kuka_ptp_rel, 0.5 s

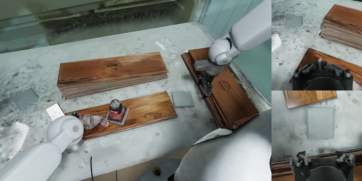R joints -119 -53 31 114 82 -25 -11, 317 -356 86, -3 -4 -100, 88 -48 0, 89. L joints -20 -15 88 -118 -115 6 -49, 504 331 144, 64 8 -77, 13 -99 0, 9. Camera 88 196 809, 49 -27 -83, -50 -87 -1

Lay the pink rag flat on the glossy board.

R: GRIP(89.6)
L: PTP_REL {A1 2.91, A2 -0.91, A3 1.93, A4 8.72, A5 1.39, A6 0.76, A7 8.94}
L: GRIP(0.0)
